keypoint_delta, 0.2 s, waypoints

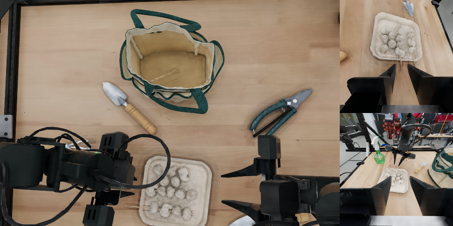R 60 563 -68, -92 40 0, 0 -1 100, 40. L -138 667 -77, 53 80 -30, -10 -29 -95, 26. Camera 706, -8 99 12, 100 8 0

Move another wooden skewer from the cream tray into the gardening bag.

R499499500501502495502503504 L500506499501497496502500504
